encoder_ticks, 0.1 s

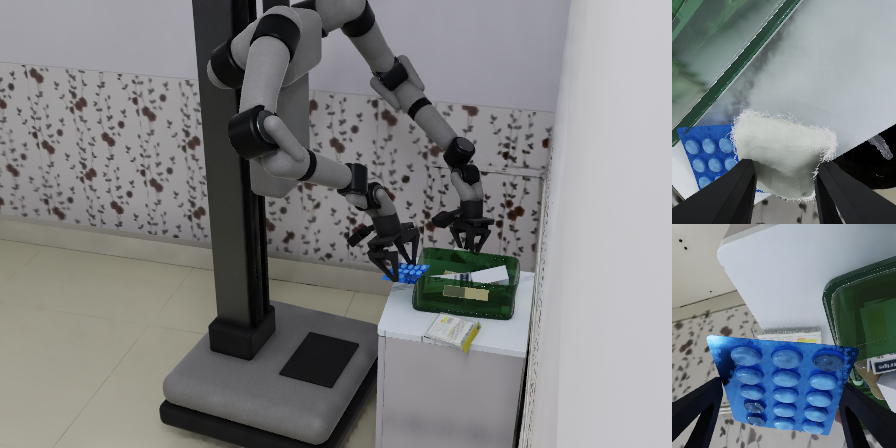R joints -36 58 -81 -118 -83 1 -58, 385 -133 130, 39 -7 -92, 20 98 1, 73. L joints -20 39 -45 -84 -44 -12 -50, 474 129 52, 9 -30 -95, -80 54 -25, 35. Torso joints 483. Base. Camera 844 -1651 1091, -33 82 -47, 93 38 0
1634,2704,1122,706,1106,2062,1393,73,1820,2486,1530,1097,1551,1916,1478,35,483,0,0,2048

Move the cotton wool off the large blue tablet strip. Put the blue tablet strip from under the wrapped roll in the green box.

1634,2705,1122,705,1110,2060,1389,69,1840,2489,1542,1093,1591,1952,1468,31,483,0,0,2048
